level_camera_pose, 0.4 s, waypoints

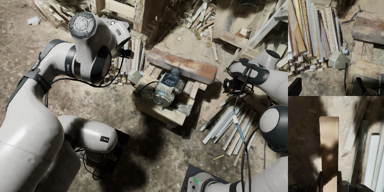R 543 928 340, -13 97 -19, 72 -3 -70, 24. L -109 609 411, 11 92 38, 97 -2 -24, 84. Camera 1093, 0 95 32, 100 0 0
R636732335487597481572497430024 L473652353511592538597498476084

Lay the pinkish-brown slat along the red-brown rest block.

R649701341484597483540491409000 L492665371500597523599497516077
